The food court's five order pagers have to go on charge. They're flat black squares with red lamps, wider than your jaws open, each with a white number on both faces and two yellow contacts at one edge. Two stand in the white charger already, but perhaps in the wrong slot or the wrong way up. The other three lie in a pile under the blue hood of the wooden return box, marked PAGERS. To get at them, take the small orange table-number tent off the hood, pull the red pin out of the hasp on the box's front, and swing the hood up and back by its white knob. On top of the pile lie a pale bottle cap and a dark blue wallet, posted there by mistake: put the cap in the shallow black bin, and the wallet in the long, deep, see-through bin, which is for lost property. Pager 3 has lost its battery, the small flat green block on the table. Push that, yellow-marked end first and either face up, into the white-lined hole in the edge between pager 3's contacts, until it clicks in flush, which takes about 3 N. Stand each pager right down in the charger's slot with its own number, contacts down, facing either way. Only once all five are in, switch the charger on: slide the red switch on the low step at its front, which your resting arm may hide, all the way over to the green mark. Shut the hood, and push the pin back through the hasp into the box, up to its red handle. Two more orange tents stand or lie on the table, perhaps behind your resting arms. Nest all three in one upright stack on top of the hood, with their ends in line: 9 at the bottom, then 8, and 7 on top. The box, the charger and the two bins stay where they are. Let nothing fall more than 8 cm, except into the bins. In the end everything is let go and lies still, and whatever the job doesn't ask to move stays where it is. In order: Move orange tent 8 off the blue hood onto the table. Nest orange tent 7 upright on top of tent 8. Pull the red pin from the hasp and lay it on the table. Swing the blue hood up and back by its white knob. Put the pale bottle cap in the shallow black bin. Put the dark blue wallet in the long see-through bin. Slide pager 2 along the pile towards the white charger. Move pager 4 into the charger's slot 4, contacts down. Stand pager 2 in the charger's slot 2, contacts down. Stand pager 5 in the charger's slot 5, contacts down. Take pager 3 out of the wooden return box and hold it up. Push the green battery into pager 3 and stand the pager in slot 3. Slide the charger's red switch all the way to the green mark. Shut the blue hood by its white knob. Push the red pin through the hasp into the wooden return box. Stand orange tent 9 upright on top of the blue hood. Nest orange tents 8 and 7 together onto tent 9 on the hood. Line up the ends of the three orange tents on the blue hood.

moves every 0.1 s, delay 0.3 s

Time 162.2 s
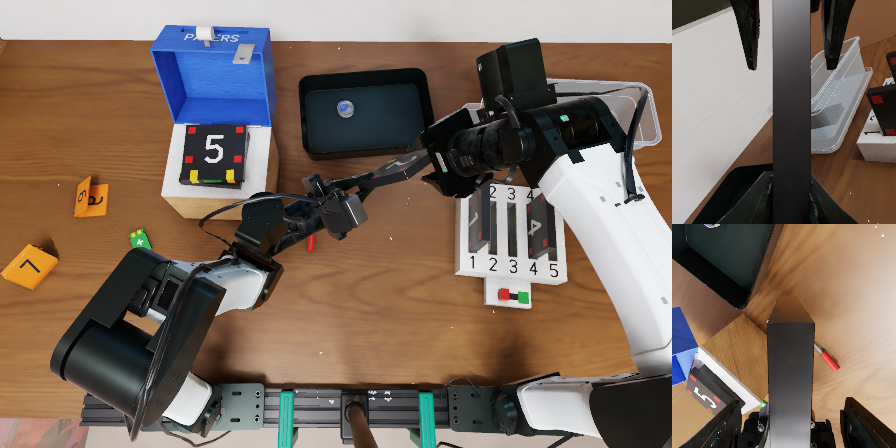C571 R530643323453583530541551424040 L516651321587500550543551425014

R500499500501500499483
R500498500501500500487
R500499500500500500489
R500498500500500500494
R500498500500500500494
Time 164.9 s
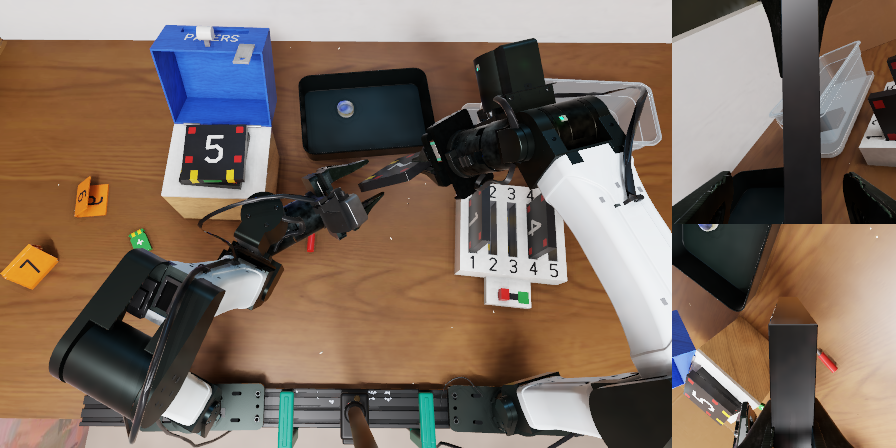C571 R530643323454584530541550424014 L516649321587499549543552426053

L464506476496499501491
L468507476496500500482
R505499499501498499490 L475508483490496500482
R511499498501496497490 L479510490484492500482
R523497494501491492490 L480504495482488499482
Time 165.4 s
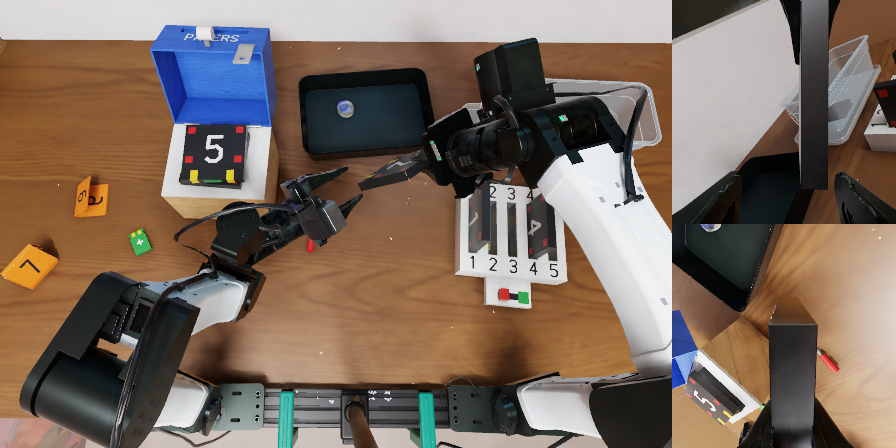C571 R530643323454584530541550424014 L505648317584498554546552428038

R535495492502487488490 L479501501481484497484
R542494493504484485490 L476503505480481497488
R545495493505481483490 L474503507480480497491
R532498496504485486490 L481500508487485497500
R533499496505484486490 L479494511489485497500
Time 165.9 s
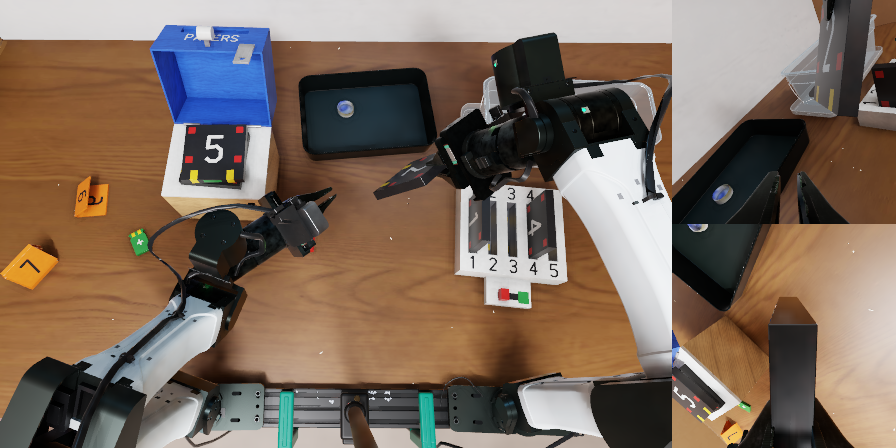C571 R538641320459587525553546429014 L498650315577514562555536424002

R538500493503483484490 L474496513485484497500
R533502494502487487490 L478495510489487497500
R535499495503485485490 L476491512490486496500
R539499492502483484490 L471496512487485497500
R533499493501487487490 L476496510490488497500
